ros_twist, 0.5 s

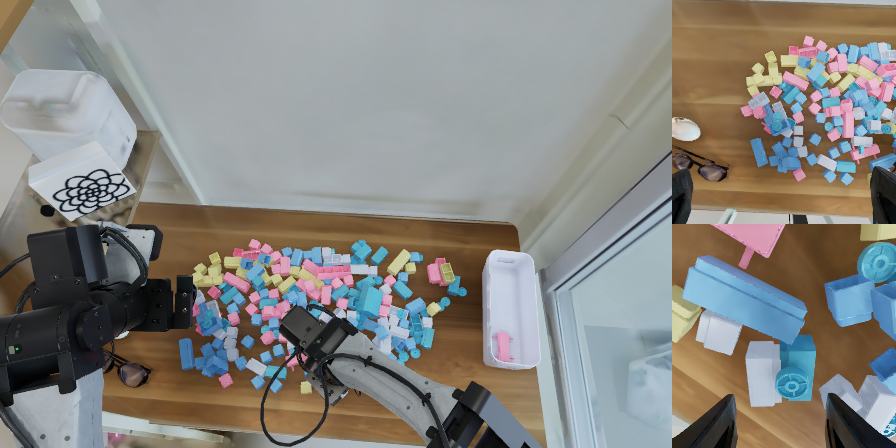R 203 13 52, -2 -4 -100, 72 -69 1, 49. L 272 276 331, 50 1 -87, 0 -100 -1, 98. Camera 66 5 924, 47 2 -88, 2 -100 -2

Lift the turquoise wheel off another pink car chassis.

right_twist: {linear: {x: 0.037, y: 0.070, z: 0.004}, angular: {x: -0.06, y: 0.02, z: 0.68}}
right_gripper: {position: 0.049}
left_twist: {linear: {x: 0.000, y: 0.000, z: 0.000}, angular: {x: 0.00, y: 0.00, z: 0.00}}
left_gripper: {position: 0.098}
